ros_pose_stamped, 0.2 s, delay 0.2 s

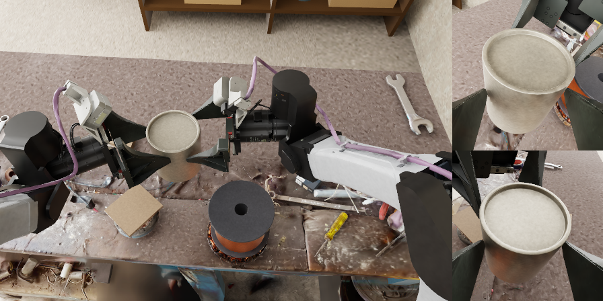R 371 57 197, 1 100 -6, 99 0 16, 87. L 356 129 193, 47 -88 -6, -86 -48 19, 86. Camera 1 -10 715, 55 1 -84, 1 -100 0
right_pose: {position: {x: 0.3709, y: 0.0567, z: 0.1974}, orientation: {x: -0.478, y: -0.552, z: -0.523, w: 0.440}}
right_gripper: {position: 0.0870}
left_pose: {position: {x: 0.3557, y: 0.1288, z: 0.1933}, orientation: {x: 0.656, y: -0.312, z: 0.554, w: 0.406}}
left_gripper: {position: 0.0863}

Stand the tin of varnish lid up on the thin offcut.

right_pose: {position: {x: 0.3138, y: 0.1076, z: 0.2265}, orientation: {x: -0.419, y: -0.580, z: -0.517, w: 0.470}}
right_gripper: {position: 0.0829}
left_pose: {position: {x: 0.3096, y: 0.1571, z: 0.2024}, orientation: {x: 0.647, y: -0.316, z: 0.562, w: 0.406}}
left_gripper: {position: 0.0824}
